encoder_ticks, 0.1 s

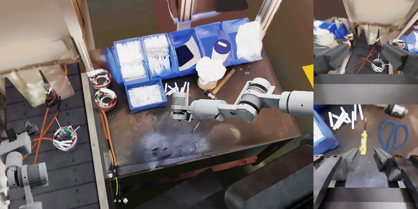R joints 144 -108 -87 3 -41 50 102, 555 -206 75, 29 -31 -90, -71 -70 1, 36. L joints 77 92 -94 -98 9 61 -16, 700 478 384, 76 0 -65, -2 -100 -3, 74. Torso joints 226. Base. Camera 108 181 1506, 35 -18 -92, -46 -89 0
3690,823,1061,2080,1579,2614,3214,36,2922,3096,976,935,2146,2741,1870,74,226,0,0,2048

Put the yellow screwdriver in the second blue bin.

3694,820,1059,2074,1584,2630,3228,38,2917,3092,978,921,2142,2761,1870,74,217,0,0,2048
